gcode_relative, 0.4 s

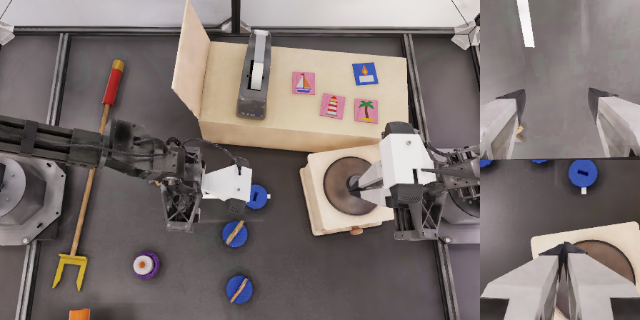R -39 -190 251, 0 57 -82, 100 1 1, 0. L -15 94 70, -5 0 -100, -100 8 5, 49. Camera -161 4 795, 30 -1 -95, 0 -100 1

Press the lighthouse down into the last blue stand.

T2 G91 G1 X2.2 Y38.1 Z1.5 A0.7 B1.3 C26.4 S48.2
